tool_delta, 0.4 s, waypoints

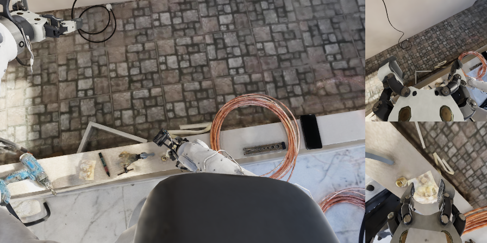R -36 1178 176, -34 91 26, 61 0 79, 62. L -297 544 398, 25 59 77, 95 1 -32, 120. Camera 1194, 0 97 24, 100 0 0

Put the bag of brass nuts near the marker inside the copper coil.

R500500500500500499447
